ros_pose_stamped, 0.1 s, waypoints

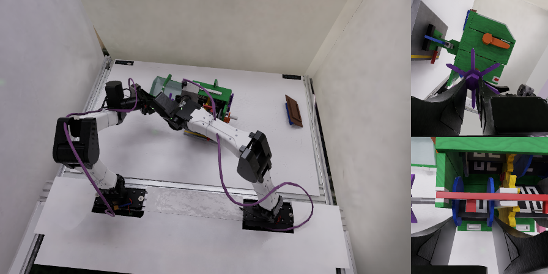R 321 44 193, 79 -15 -60, -17 -98 1, 52. L 374 175 177, 52 -82 -24, 34 -6 94, 18. Camera -161 -50 922, 47 3 -88, 10 -99 2
right_pose: {position: {x: 0.3211, y: 0.0435, z: 0.1932}, orientation: {x: 0.890, y: -0.076, z: 0.447, w: 0.045}}
right_gripper: {position: 0.0518}
left_pose: {position: {x: 0.3737, y: 0.1752, z: 0.1773}, orientation: {x: 0.721, y: 0.315, z: 0.092, w: 0.610}}
left_gripper: {position: 0.0180}

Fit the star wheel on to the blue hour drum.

right_pose: {position: {x: 0.3211, y: 0.0435, z: 0.1932}, orientation: {x: 0.891, y: -0.076, z: 0.446, w: 0.041}}
right_gripper: {position: 0.0109}
left_pose: {position: {x: 0.3715, y: 0.1673, z: 0.1771}, orientation: {x: 0.717, y: 0.316, z: 0.089, w: 0.615}}
left_gripper: {position: 0.0000}
